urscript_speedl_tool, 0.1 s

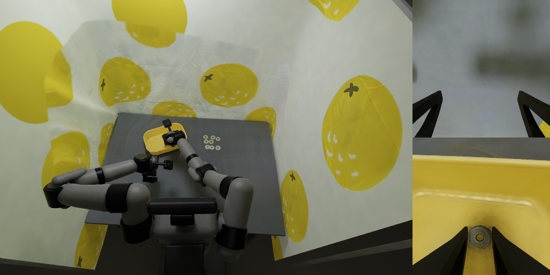R -208 1137 753, -36 78 50, 88 10 47, 29. L -249 1039 468, -2 100 1, 6 1 -100, 89. Camera 1167, 2 83 55, 100 -2 0

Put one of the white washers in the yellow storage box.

speedl(in_tool([0.003, 0.001, -0.001, 0.00, 0.00, 0.00]), a=5) # right
rq_move(127) # right
speedl(in_tool([0.000, 0.000, 0.000, 0.00, 0.00, 0.00]), a=5) # left
rq_move(2) # left
